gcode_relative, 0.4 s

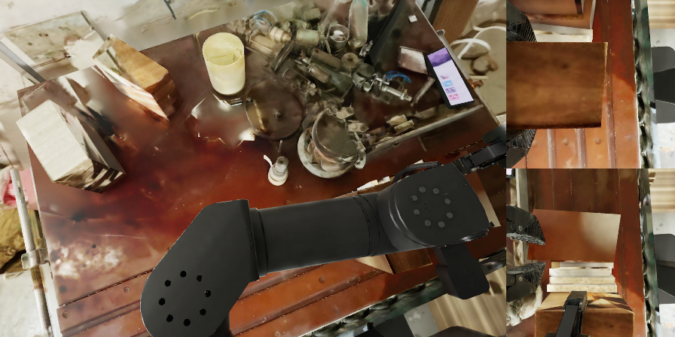R 292 -165 248, -7 0 -100, 6 100 0, 26. L 245 -22 139, -9 -1 -100, 5 100 -1, 81. Camera 311 242 765, 23 -9 -97, -36 -93 0

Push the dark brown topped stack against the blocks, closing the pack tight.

T1 G91 G1 X0.0 Y0.0 Z0.0 A0.0 B0.0 C0.0 S26.9
T2 G91 G1 X-0.6 Y1.4 Z-0.1 A0.2 B-0.3 C0.2 S94.2
